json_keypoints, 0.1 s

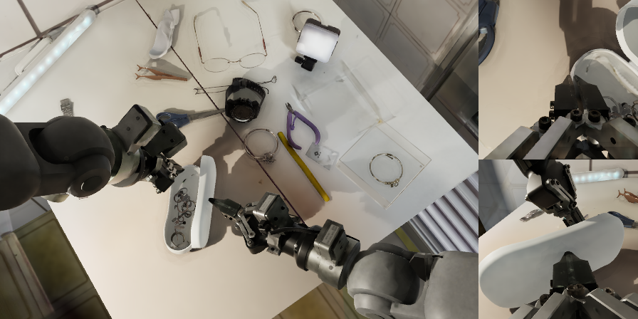R 403 6 75, 48 81 -33, 86 -51 1, 0. L 480 67 22, 30 -36 -88, -76 -65 1, 3. Camera 159 -20 841, 38 -2 -92, 1 -100 3
{"right": {"points": [345.5, -91.6, 114.3, 394.7, 11.1, 75.1, 411.9, 0.9, 75.2]}, "left": {"points": [443.4, 110.3, 128.0, 470.7, 59.3, 22.2, 488.4, 74.6, 22.0]}}

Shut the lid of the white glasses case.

{"right": {"points": [344.7, -89.5, 115.0, 393.7, 13.3, 76.0, 410.9, 3.2, 76.0]}, "left": {"points": [443.0, 110.1, 127.2, 471.8, 60.3, 21.4, 486.9, 73.4, 21.3]}}
